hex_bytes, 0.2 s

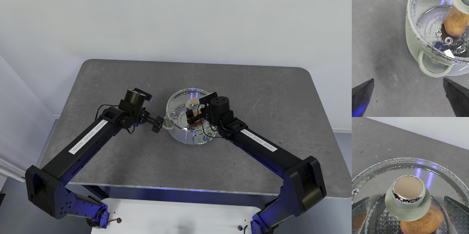R 91 712 518, -40 49 77, 89 -1 47, 87. L -103 711 461, 30 79 53, 87 0 -50, 87. Camera 915, 0 84 54, 100 0 0

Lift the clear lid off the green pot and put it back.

8527FC64F801802800004800800800800800800000
